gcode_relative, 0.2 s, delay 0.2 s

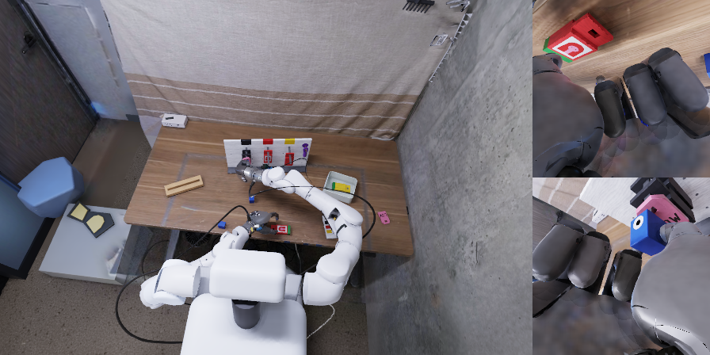R 647 92 184, 86 8 -50, 10 -100 0, 23, tips -21 -148 234, -18 -175 234, -4 -138 138, 19 -142 130, 32 -145 124. L 389 -70 63, 1 -50 -87, 100 1 1, 52, tips -54 138 231, -52 198 232, -18 138 131, 4 142 127, 23 144 123. Camera -184 -41 1394, 54 2 -84, 7 -100 2

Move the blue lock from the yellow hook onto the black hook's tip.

T1 G91 G1 X1.6 Y-0.1 Z0.0 A0.0 B0.0 C0.0 S0.0
T2 G91 G1 X0.0 Y0.0 Z0.0 A0.0 B0.0 C0.0 S54.4
